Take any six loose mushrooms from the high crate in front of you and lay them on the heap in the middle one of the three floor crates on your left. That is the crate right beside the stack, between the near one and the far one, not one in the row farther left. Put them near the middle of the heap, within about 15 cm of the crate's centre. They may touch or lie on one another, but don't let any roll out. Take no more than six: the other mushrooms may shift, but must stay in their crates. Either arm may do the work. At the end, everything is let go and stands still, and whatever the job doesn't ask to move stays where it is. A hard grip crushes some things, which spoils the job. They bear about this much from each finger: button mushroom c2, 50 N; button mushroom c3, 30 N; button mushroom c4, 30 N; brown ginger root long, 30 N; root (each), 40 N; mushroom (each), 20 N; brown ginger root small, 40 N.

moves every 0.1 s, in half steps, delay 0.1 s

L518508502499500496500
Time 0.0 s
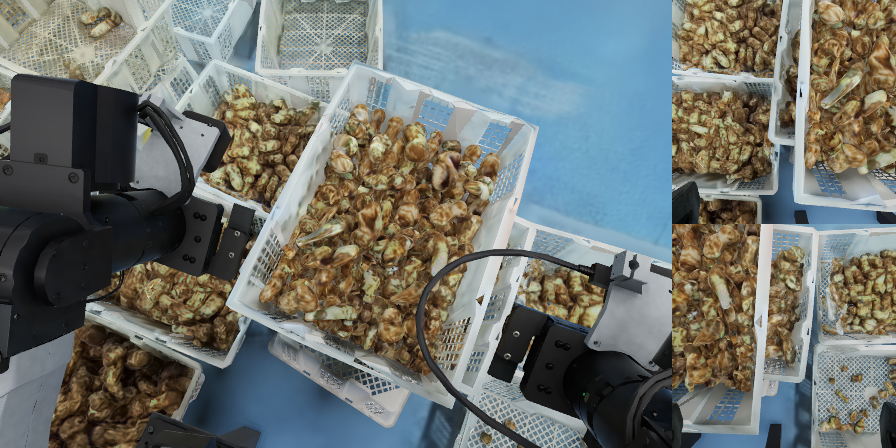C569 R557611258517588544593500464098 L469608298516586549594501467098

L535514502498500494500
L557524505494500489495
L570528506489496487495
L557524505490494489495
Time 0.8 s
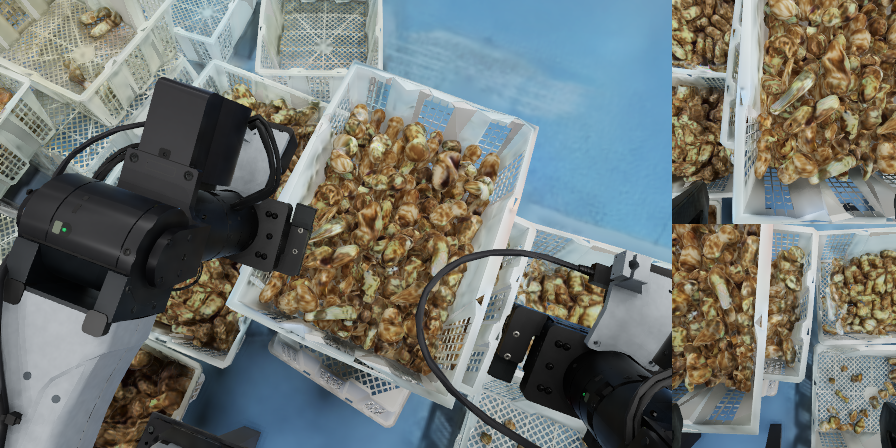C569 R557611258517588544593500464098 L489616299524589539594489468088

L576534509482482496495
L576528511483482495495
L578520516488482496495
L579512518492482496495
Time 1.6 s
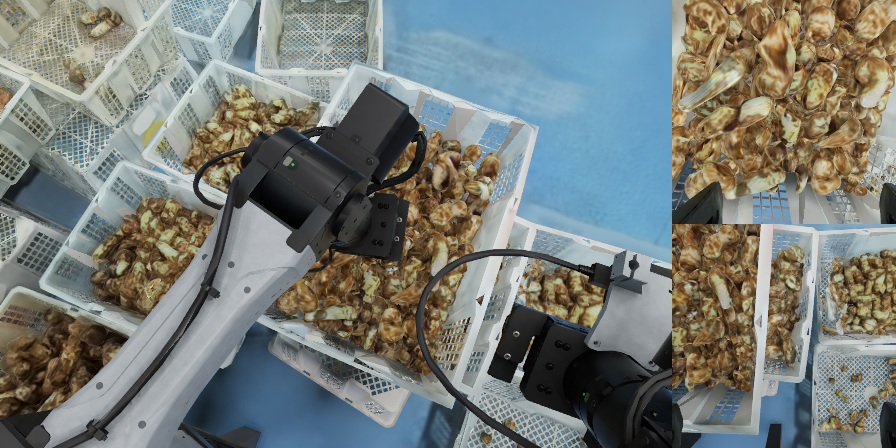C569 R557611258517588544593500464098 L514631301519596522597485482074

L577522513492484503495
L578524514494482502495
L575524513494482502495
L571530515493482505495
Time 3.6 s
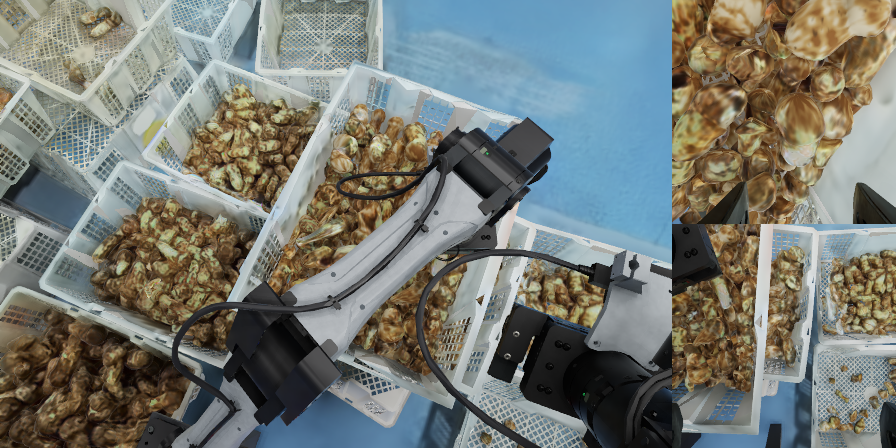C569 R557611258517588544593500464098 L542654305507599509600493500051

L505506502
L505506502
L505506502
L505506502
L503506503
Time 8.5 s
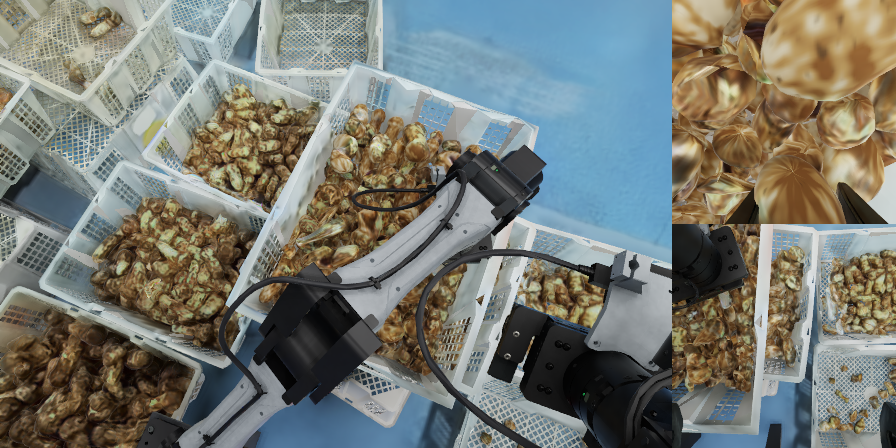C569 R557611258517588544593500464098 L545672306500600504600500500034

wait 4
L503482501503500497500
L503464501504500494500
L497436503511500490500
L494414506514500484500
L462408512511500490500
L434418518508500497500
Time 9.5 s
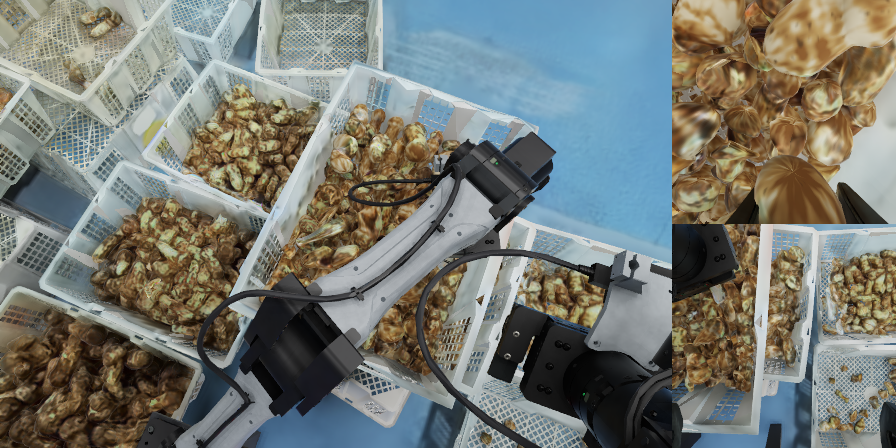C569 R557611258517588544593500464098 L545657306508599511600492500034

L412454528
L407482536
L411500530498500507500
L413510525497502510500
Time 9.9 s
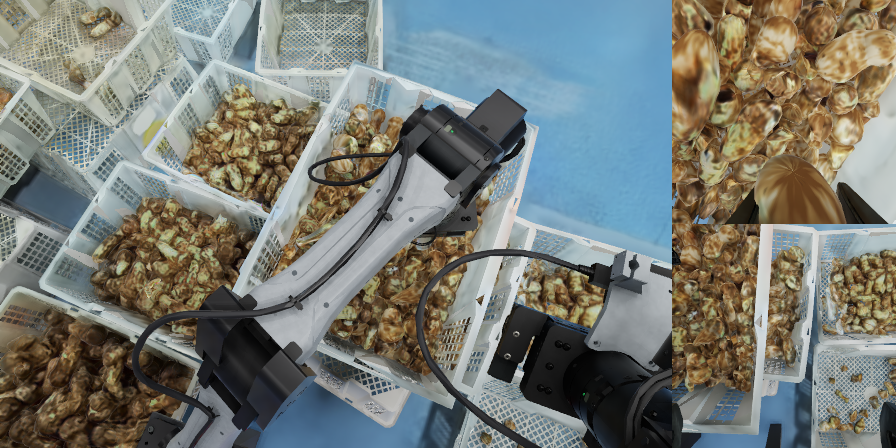C569 R557611258517588544593500464098 L530646310508599513600491502034

L415514524498502507500
L416514526498502507500
L414516527496500508500
L414518527496500508500
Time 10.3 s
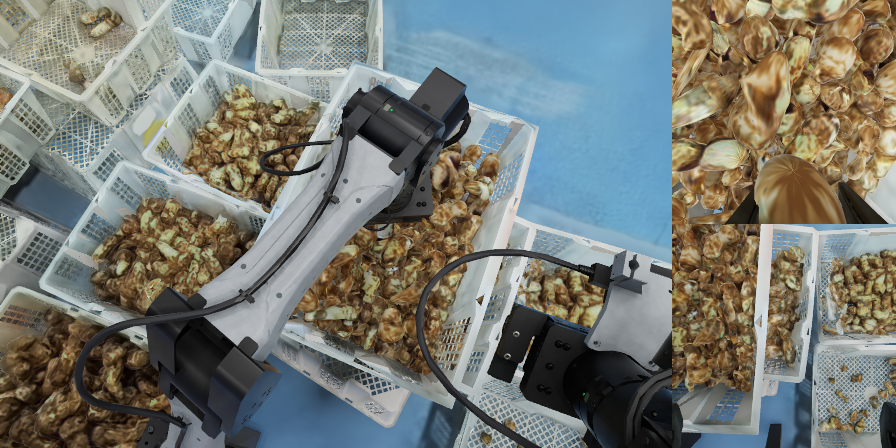C569 R557611258517588544593500464098 L519645314506599513600493504034

L414522527496502508500
L414522527494502506500
L414520527494502506500
L415520522494502506500
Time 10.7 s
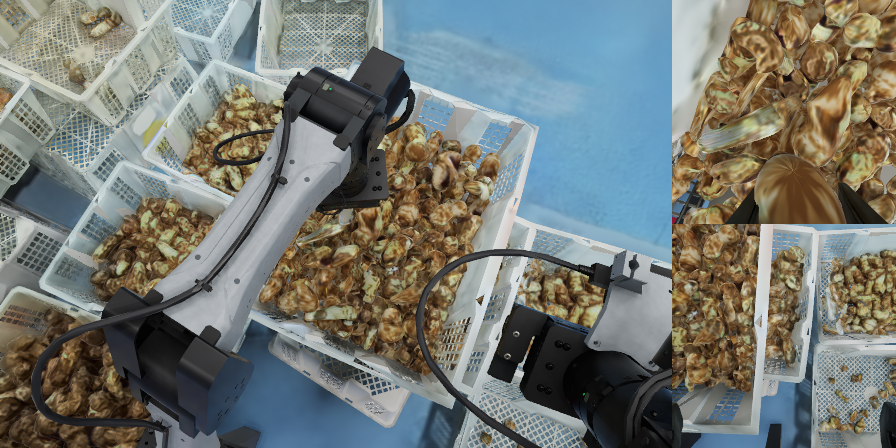C569 R557611258517588544593500464098 L503645320504599513600495507034

L413522519494502506500
L411522519494502506500
L413520519494502506500
L413522519491502505500
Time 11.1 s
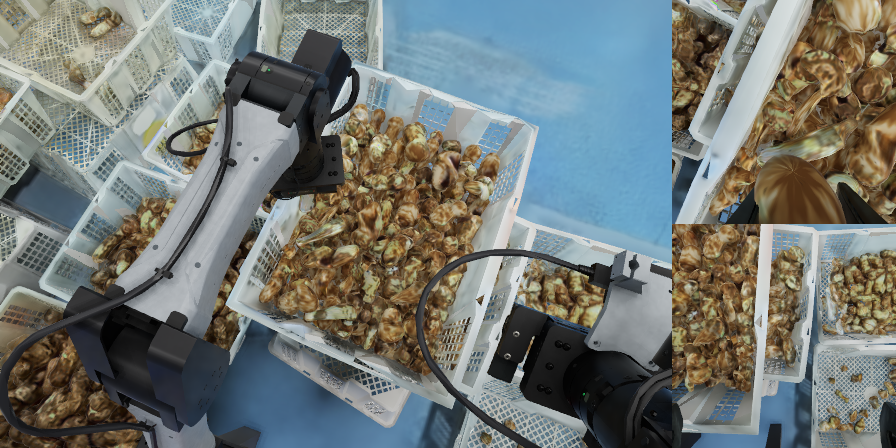C569 R557611258517588544593500464098 L489645324502599513599497510034

L413524519491502505500
L416524520493504505500
L418534521493504505500
L420546520492504503500
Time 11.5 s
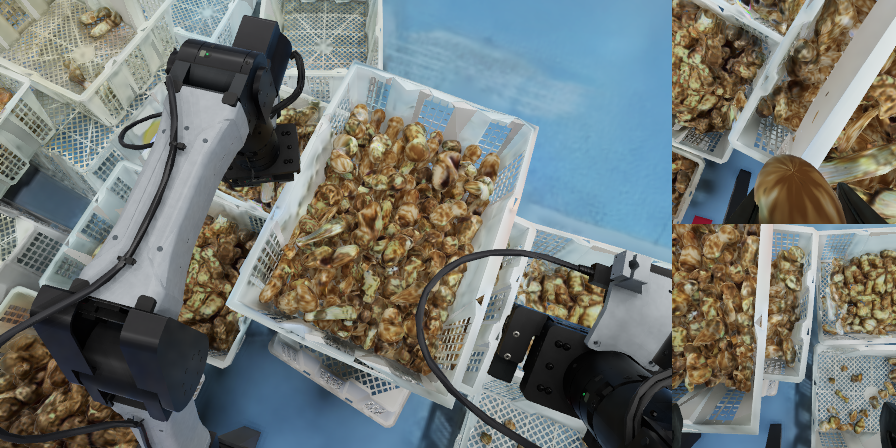C569 R557611258517588544593500464098 L475645328500599512599498511034

L422554520491502503500
L425570517488502502500
L427582516488502502500
L431592514485502501500
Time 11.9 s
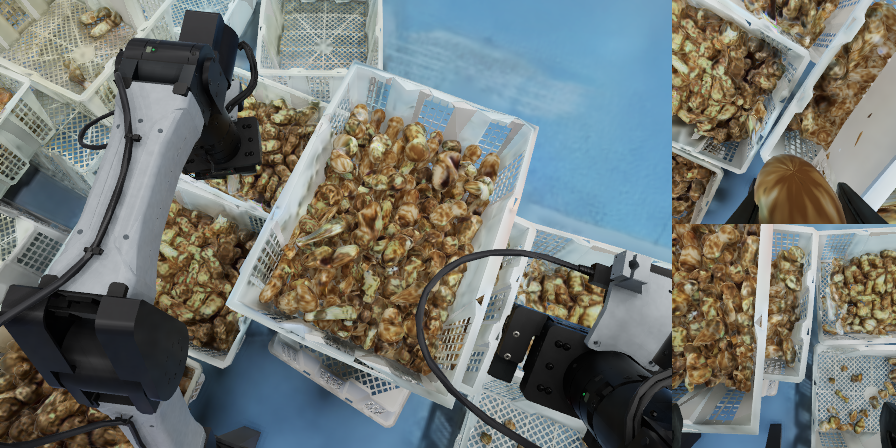C569 R557611258517588544593500464098 L463647331499599515599499513034

L434602511484502502500
L436610511484502502500
L438616505483502500500
L439618503483500500500
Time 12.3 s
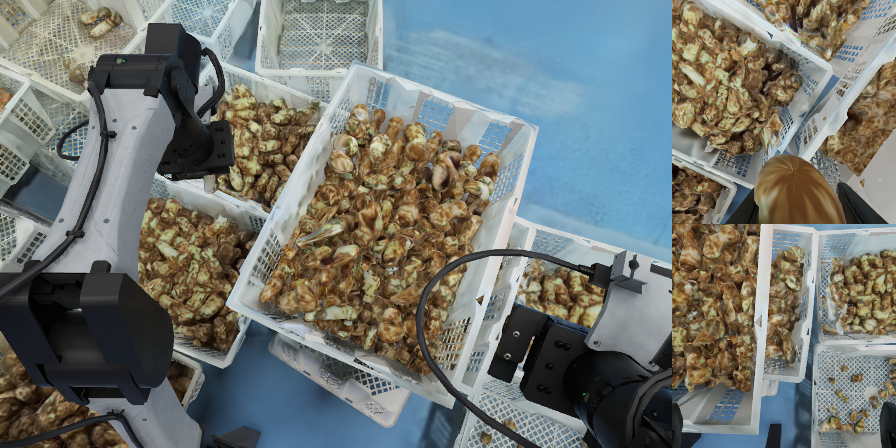C569 R557611258517588544593500464098 L451656335498599516599499515034

L439618503483500500500
L443618501483500500500
L444622499482500498500
L445624494484500497500
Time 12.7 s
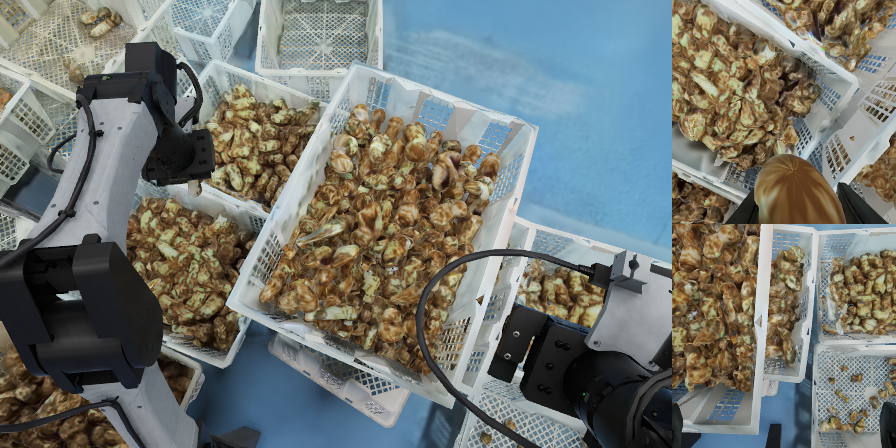C569 R557611258517588544593500464098 L442667339497599516599500517034

L447624494484500497500
L447624489482500498500
L450626491484500497500
L449626489484500497500
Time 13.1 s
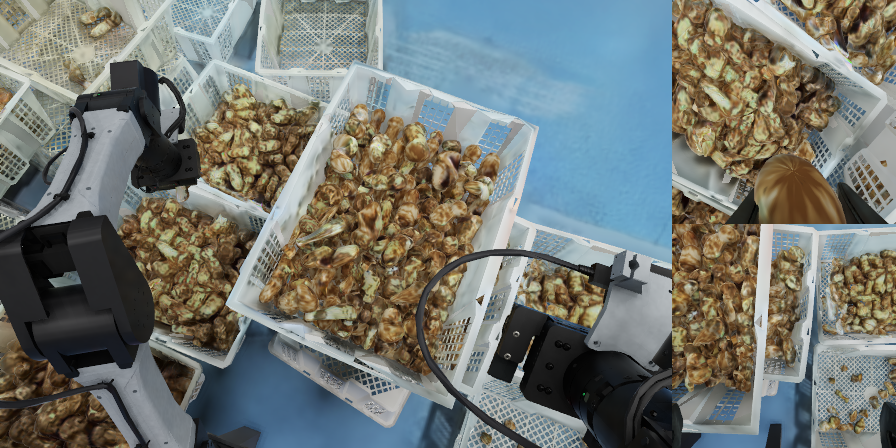C569 R557611258517588544593500464098 L433678342496599516598501519034

L450628486483500495500
L451628484483500495500
L454626485483500495500
L455626487485500495500
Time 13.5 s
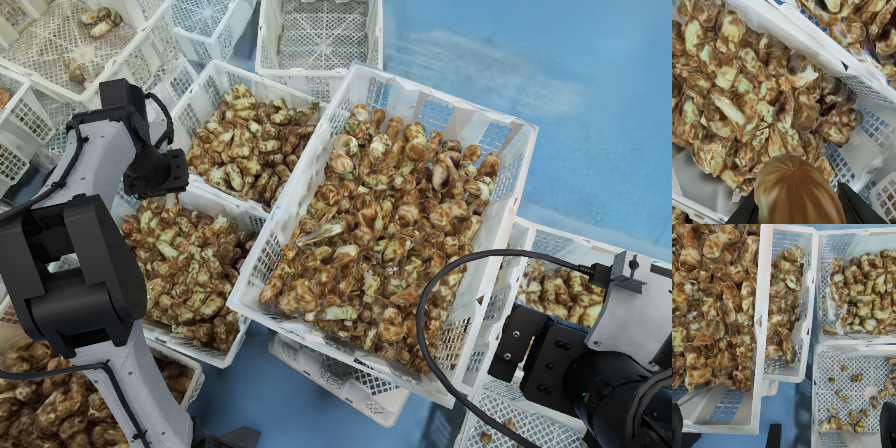C569 R557611258517588544593500464098 L424690343496599514598501520034

L454624491488498496500
L454618497492498496500
L456614501492498496500
L458614500492500496500
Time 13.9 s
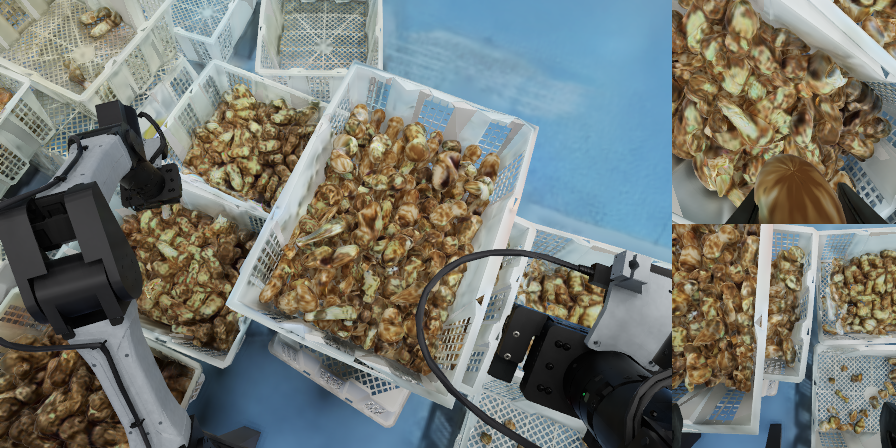C569 R557611258517588544593500464098 L416704344496599513597501522034

L460616500492500496500
L464622496492500496500
L466624495492500496500
L469624492492500496500
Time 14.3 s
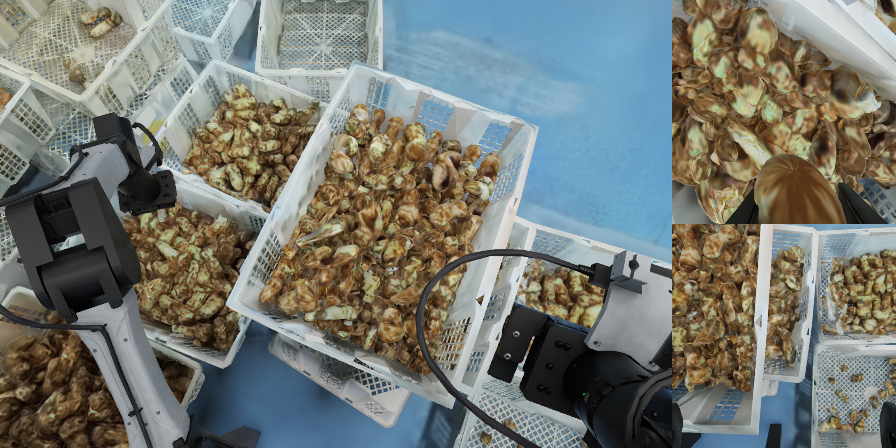C569 R557611258517588544593500464098 L410716347496599513597501523034

L476626492492500496500
L481626490492500496500
L489622487492502495500
L493600481492502495500
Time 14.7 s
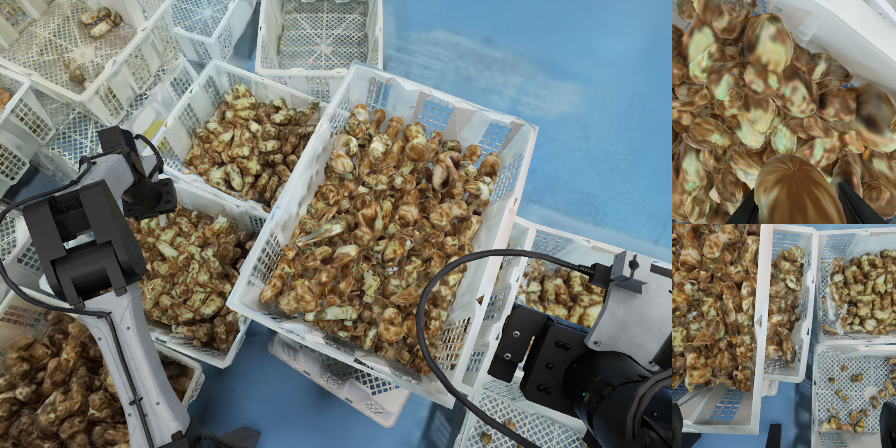C569 R557611258517588544593500464098 L406729349496599513597501524034

L497590480494500496500
L498582484494500496500
L500582483494500496500
L504584475492500495500
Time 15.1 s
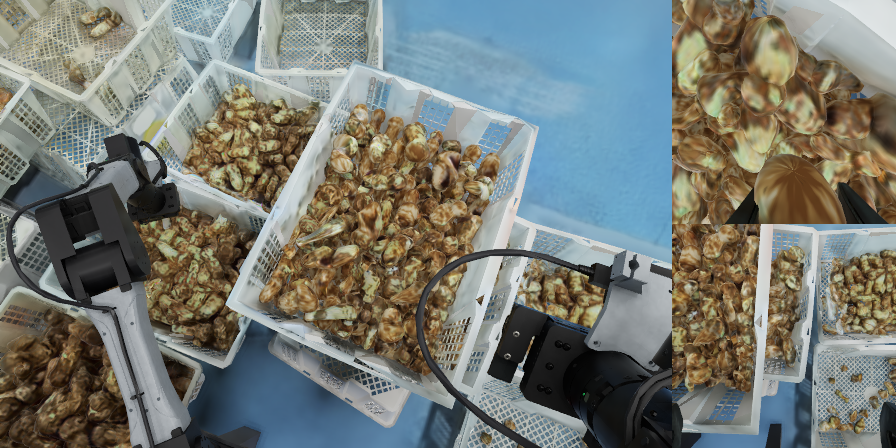C569 R557611258517588544593500464098 L406735350496599513597501523034

L504582471492500495500
L503572473492500495500
L504568475492500496500
L504566475492500496500
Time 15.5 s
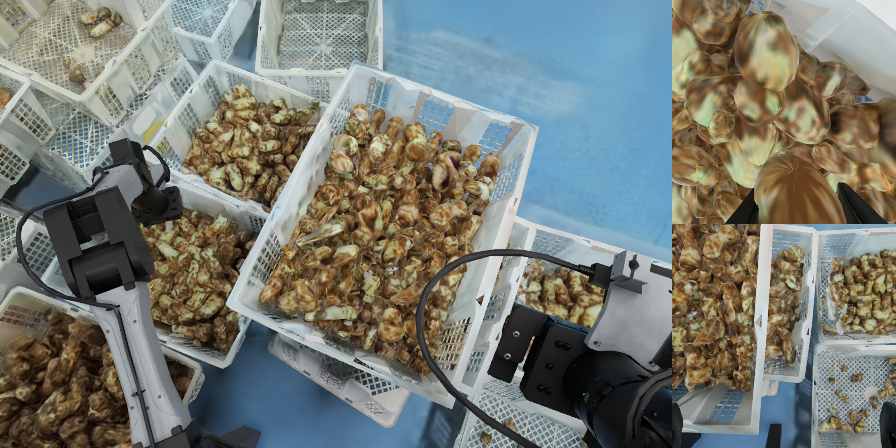C569 R557611258517588544593500464098 L405739350496599513597501523034

L505570473492500496500
L505574473492500496500
L504570471492500495500
L504564471492500495518
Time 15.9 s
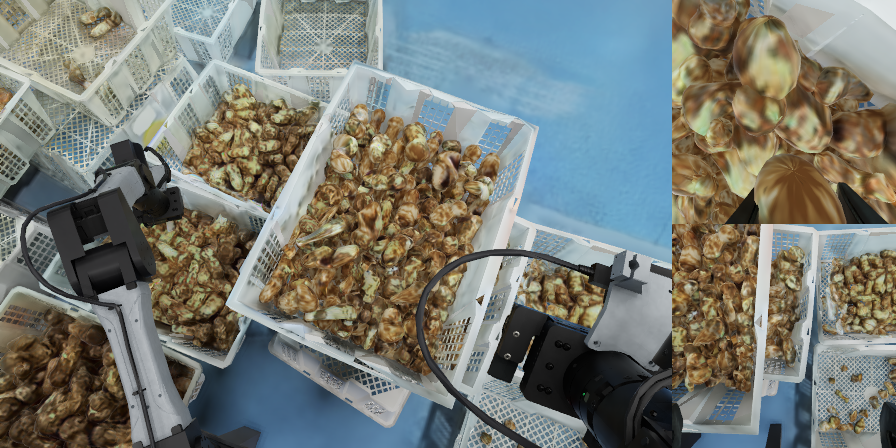C569 R557611258517588544593500464098 L405742351496599513597501523034

L504558471492500496518
L506554470492500496510
L505556468490500495500
L507556466490500495500
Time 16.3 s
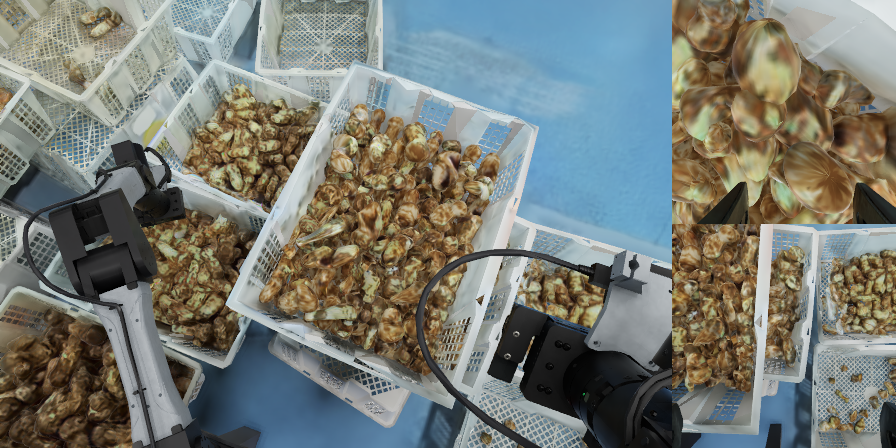C569 R557611258517588544593500464098 L405742351496599514597501523051

L505550468492500495500
L504534475492500496500
L497524480494500500500
L492518484495498504500
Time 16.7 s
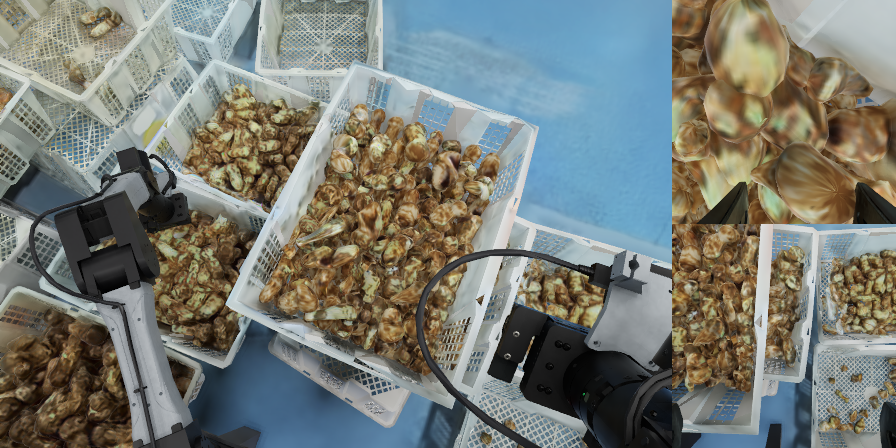C569 R557611258517588544593500464098 L408747349500599512597497523051

L490508489496498506500
L487500494
L488498496
L490498495
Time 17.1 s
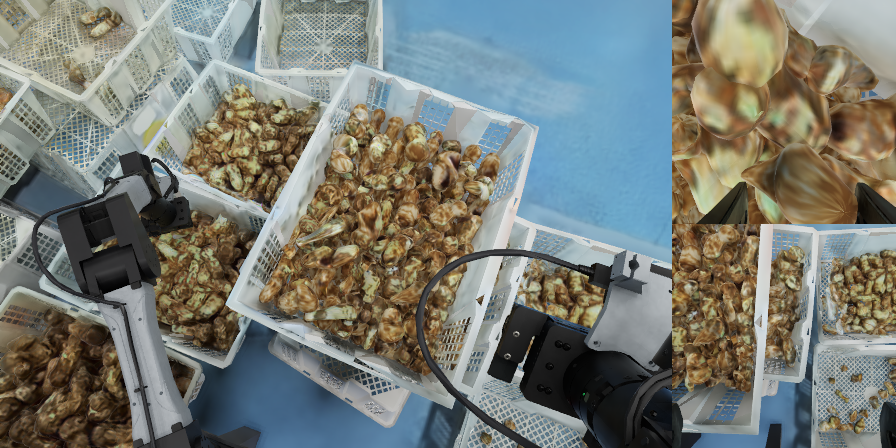C569 R557611258517588544593500464098 L408749347500599511597497523052

L490498495
L490498495
L490498495
L490498497
L492498496
L492498496
L492498496
L492498496
L492498496
L492498496
L492498496
L493496498
L492478496
L492458495
L493424492
L494392500
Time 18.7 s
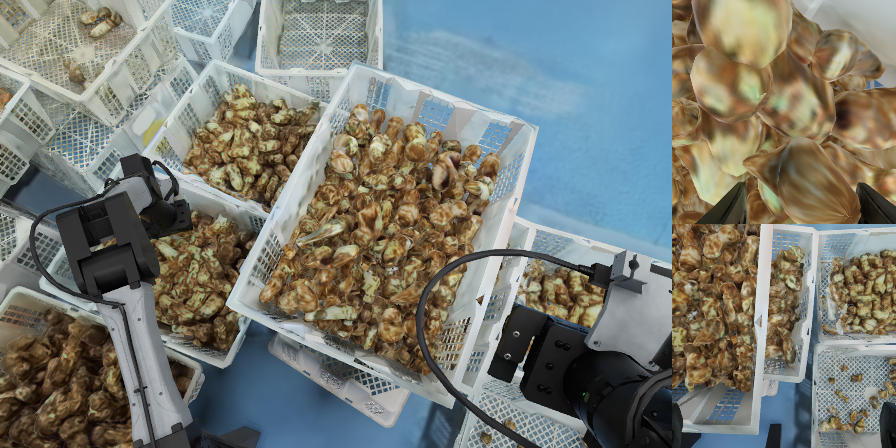C569 R557611258517588544593500464098 L408749343498600506597501523052

L506354511508502499500
L530328523516508492500
L547362541519510489500
L569368537518518485500
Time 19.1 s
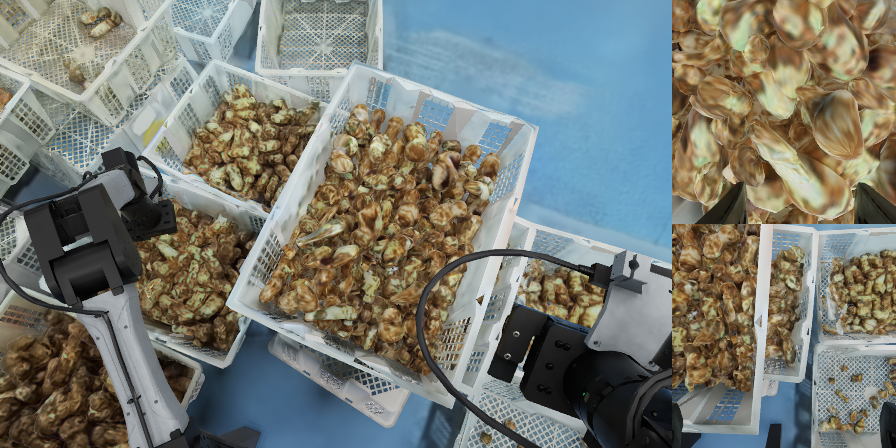C569 R557611258517588544593500464098 L402730339490599504596508525052

L592372520513524483500
L611358507510532481500
L598380530515528484500
L604374535517532483500
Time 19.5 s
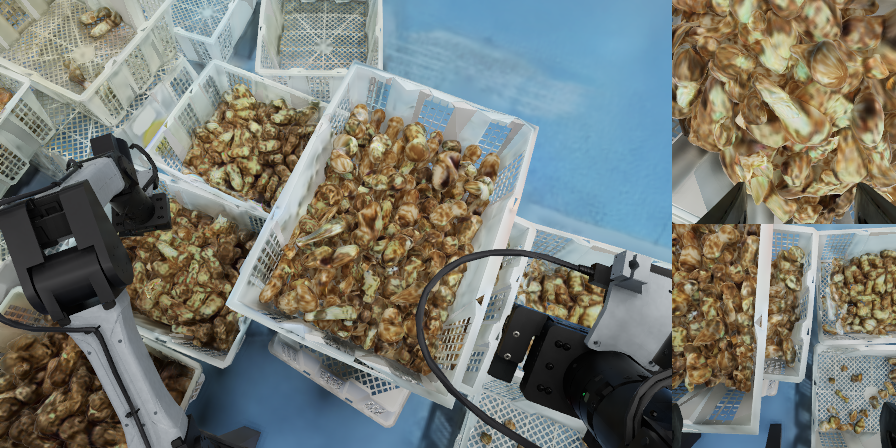C569 R557611258517588544593500464098 L409714335490599502598509518052

L614376516513534483506
L602402512510530481506
L607388519515532482500
L618380508512534481500
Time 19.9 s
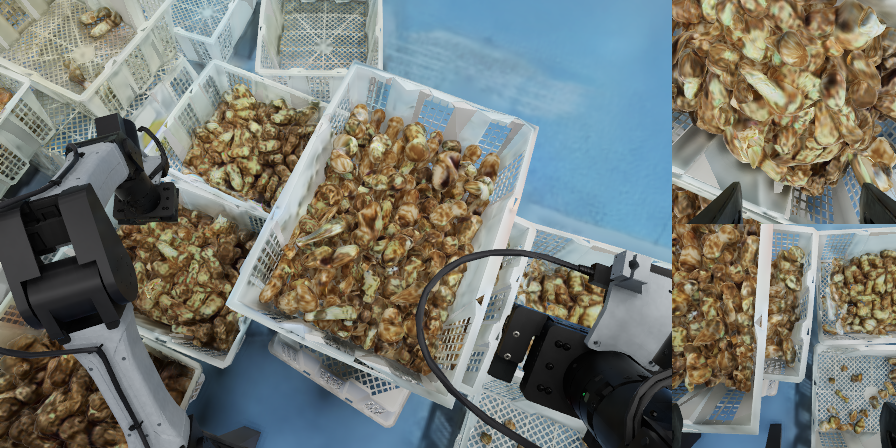C569 R557611258517588544593500464098 L417701334490599503599510508057

L605402509512530481500
L614390514516532479500
L621388501510534480500
L635374491508536480500
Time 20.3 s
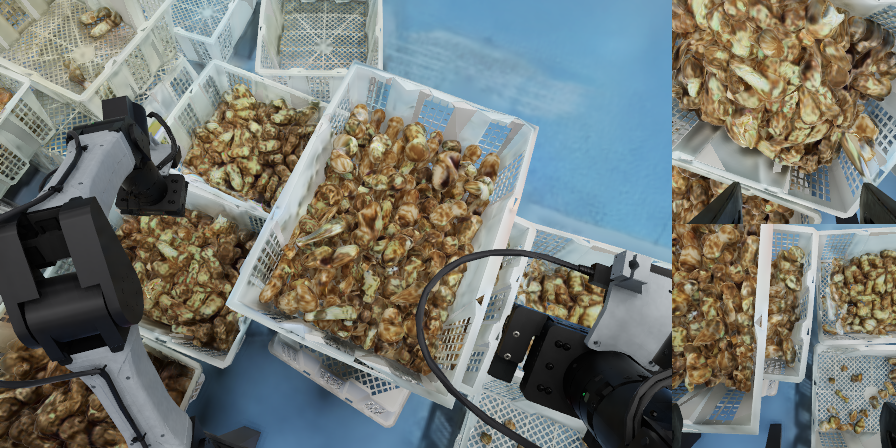C569 R557611258517588544593500464098 L425689331490599502599510497057

L613400508514530480500
L613400508516530479500
L622396496511532479500
L638384486511534479500
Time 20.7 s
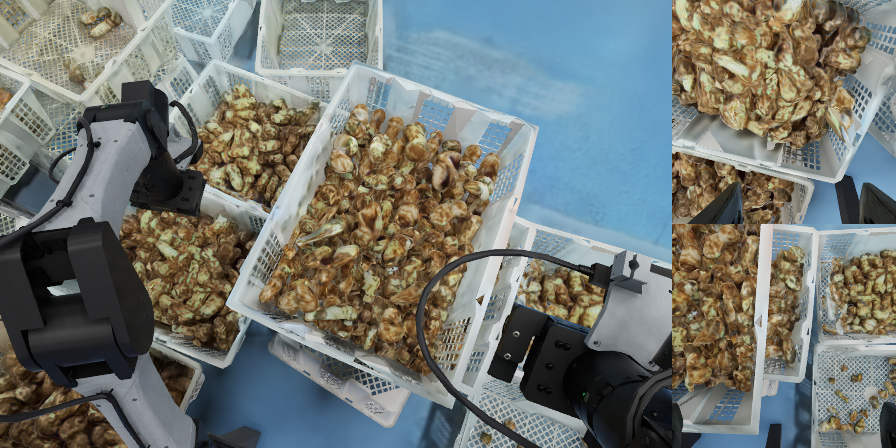C569 R557611258517588544593500464098 L437676325490600499598509483057

L622400507518528479500
L624398506517528477500
L621410494513526476500
L626412488513526476500
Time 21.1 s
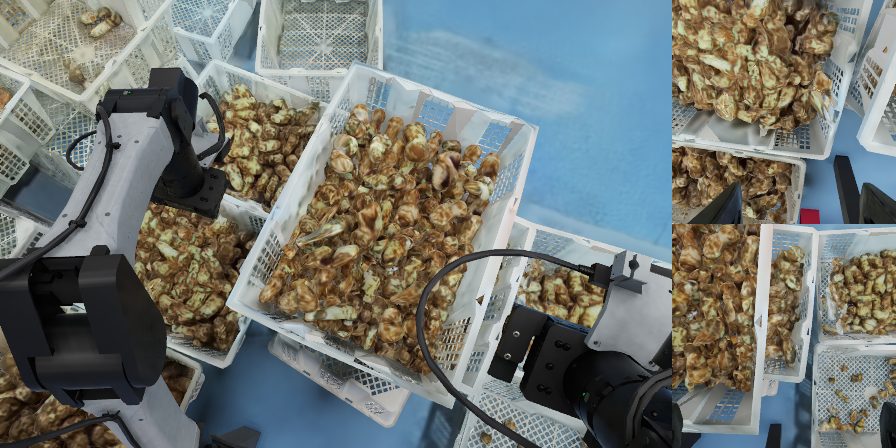C569 R557611258517588544593500464098 L449666322490599500595509472057

L634412488515528476500
L634416483513526476500
L633424479511524477500
L633430475510522475500
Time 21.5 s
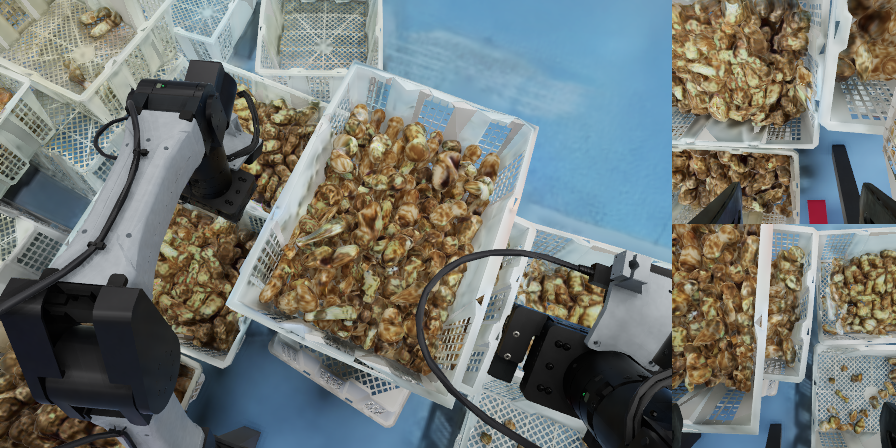C569 R557611258517588544593500464098 L461659318490599501591510461057

L634438471508520476500
L636440465508520474500
L635444462508520474500
L636450457506520475500
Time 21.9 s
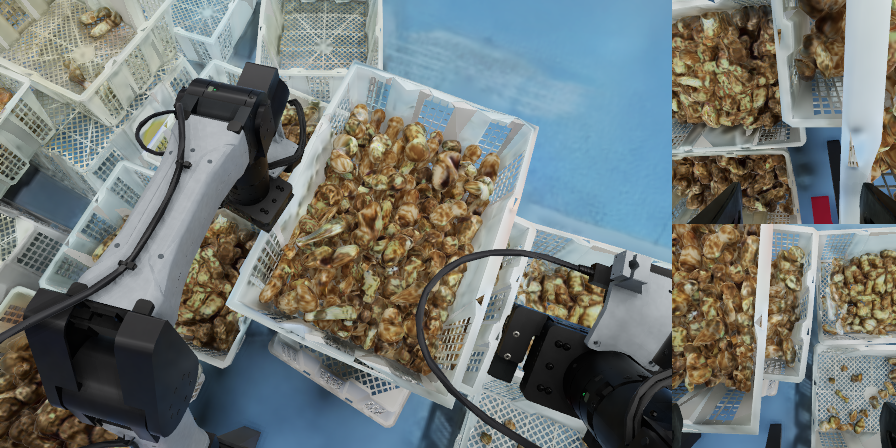C569 R557611258517588544593500464098 L477655313490599503586511450057

L635454455503520473500
L633458452503520473500
L633460452503520473500
L634460447501520474500
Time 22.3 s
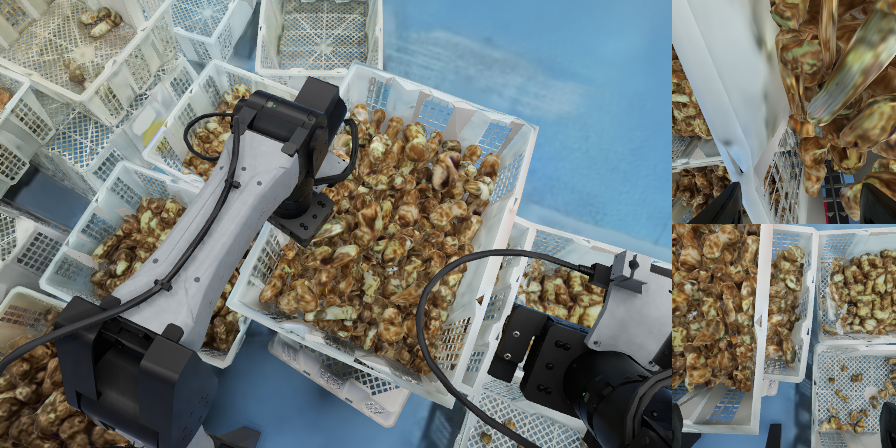C569 R557611258517588544593500464098 L491655308490599505580511441057

L631462446499520475500
L631464444499518475500
L629472440496518476500
L629476438492518477500
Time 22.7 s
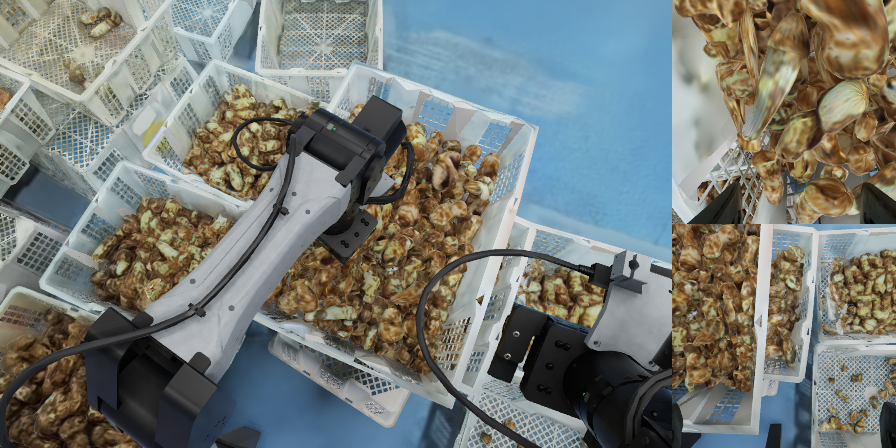C569 R557611258517588544593500464098 L505652303492599510574512434057

L629484438490516478500
L628494437488514479500
L621496435487510481500
L597492444487508481500
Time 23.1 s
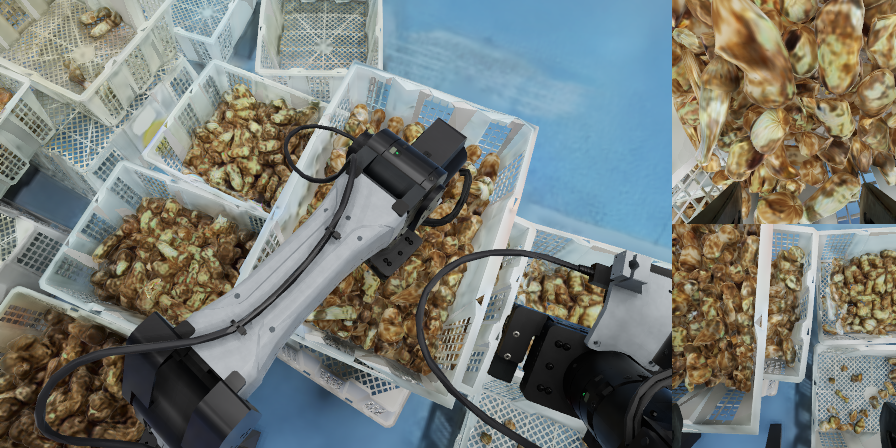C569 R557611258517588544593500464098 L519652297494599512569512429057

L587492445485504482500
L581494447485504482500
L583496447485504482500
L579496443483506483500
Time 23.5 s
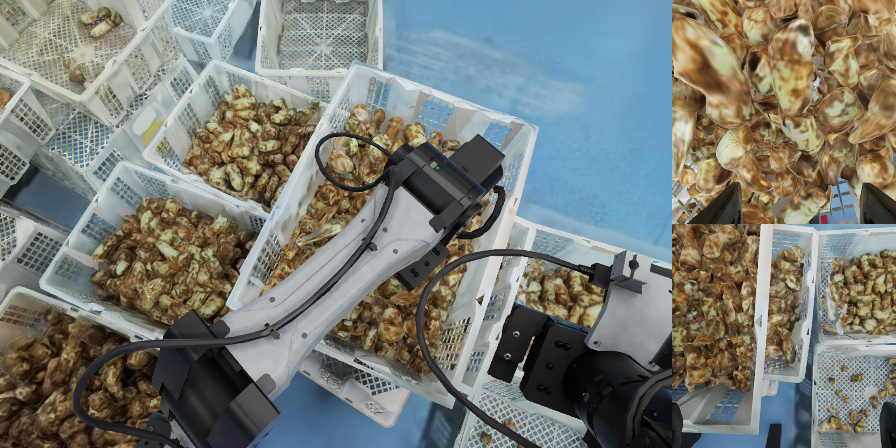C569 R557611258517588544593500464098 L526653295494599512569513428057

L573494448483506483500
L563492452483504483500
L557494452483504483500
L557498452483506483500
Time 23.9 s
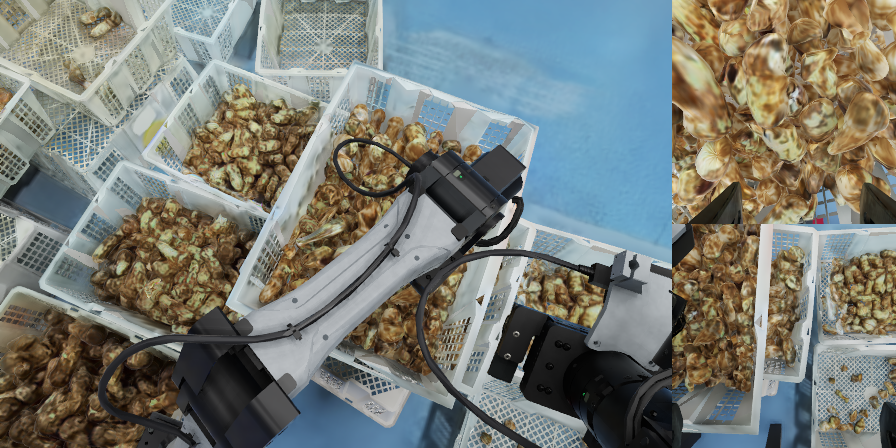C569 R557611258517588544593500464098 L529654294494599511569512429057

L558500449483506483500
L558504449484506485500
L558504449484506485500
L553502453483506483500
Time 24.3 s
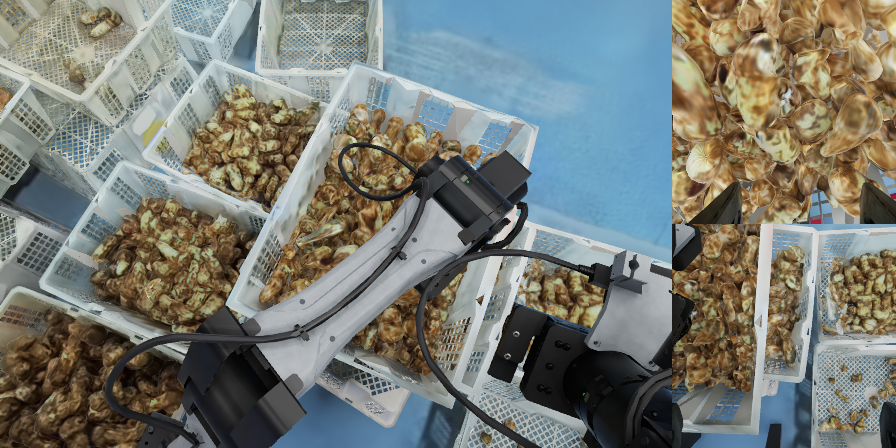C569 R557611258517588544593500464098 L531655293493599511569513428057

L550498456483506483500
L546496456483506483500
L546496456484506485500
L546496456484506485500
L546496456483506483500
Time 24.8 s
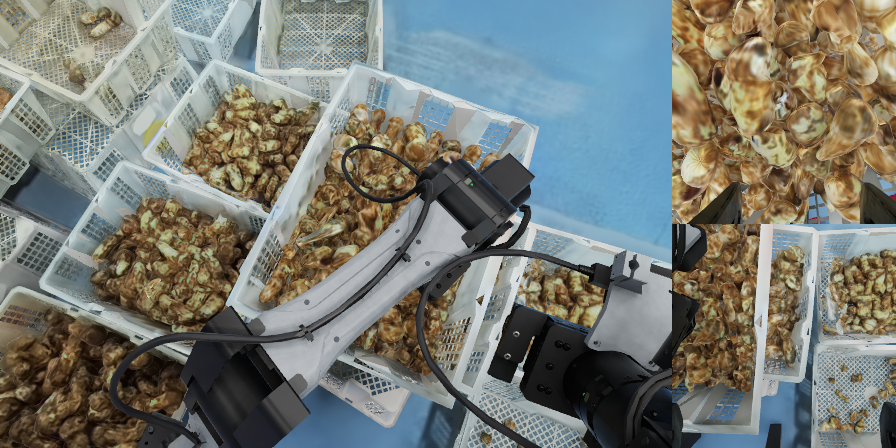C569 R557611258517588544593500464098 L532655292493599511569513428057

L543496459483506483500
L535494466484502485500
L525494476487502488500
L517498481490500491500
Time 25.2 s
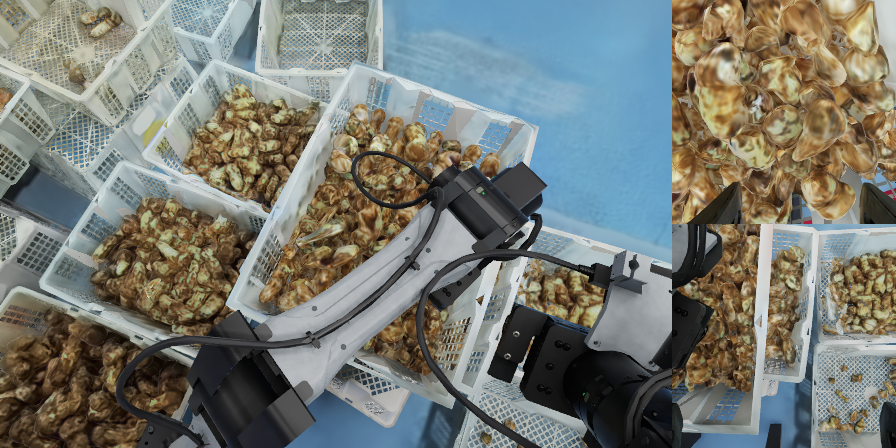C569 R557611258517588544593500464098 L536655289498600508568507427057

L510500486492500495500
L505500490495500498500
L501500496
hold
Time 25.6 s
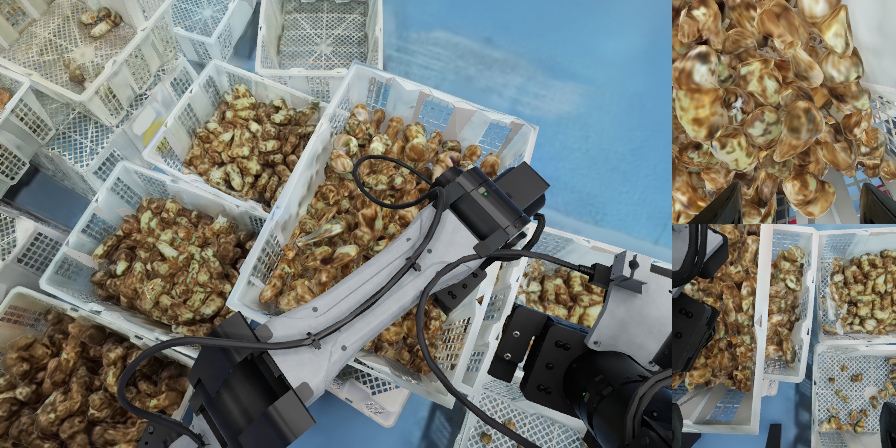C569 R557611258517588544593500464098 L537655287501600505568503427057

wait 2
L498516501
L497532499
L494554496498500505500
L488560490495500508500
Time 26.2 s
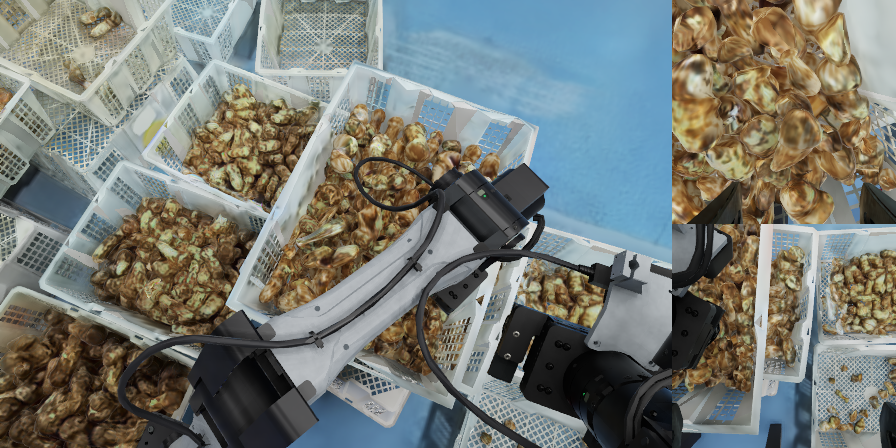C569 R557611258517588544593500464098 L538657288501600505568502427057

L490554491496500508500
L490552491496500508500
L491548493496500506500
L489544493498500505500
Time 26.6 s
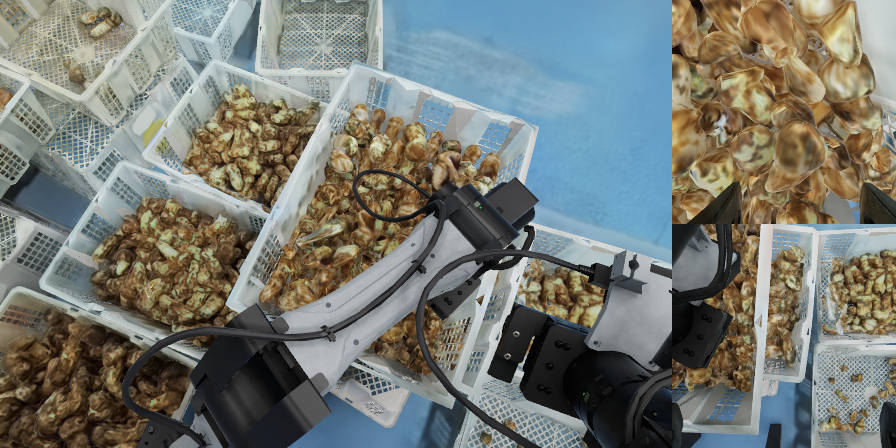C569 R557611258517588544593500464098 L538665287500600504568503426057

L489538493
L487532494498500505500
L490530495498500505495
L490532495498500505495
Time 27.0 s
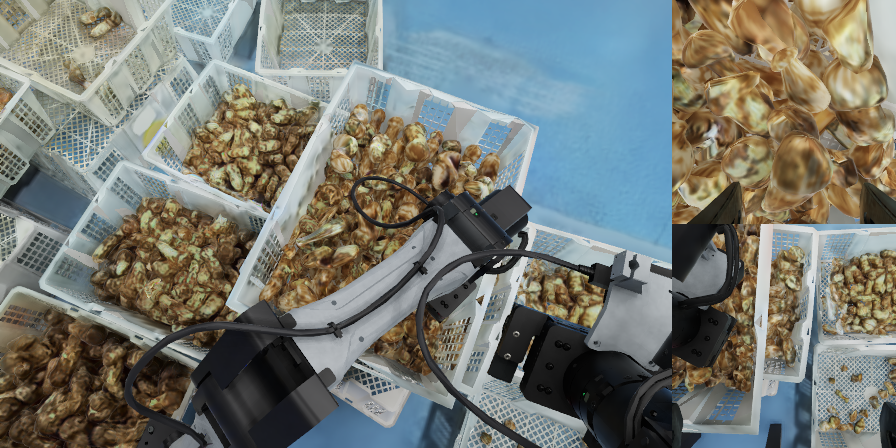C569 R557611258517588544593500464098 L538668287500600503568503426055

L490534495498500505495
L487530494498500505495
L487524494498500505495
L490518495498500505495
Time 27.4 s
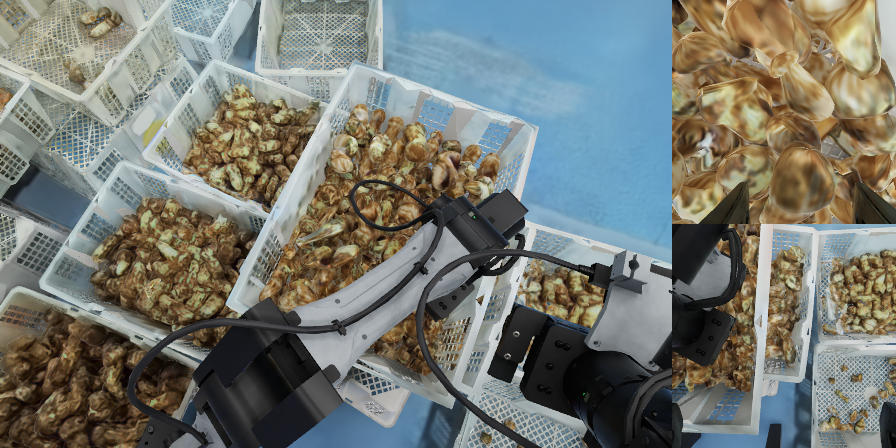C569 R557611258517588544593500464098 L538670287499600503568503426048

L490516495499500504495
L490516495499500504495
L490516495499500504495
L492510496499500503495
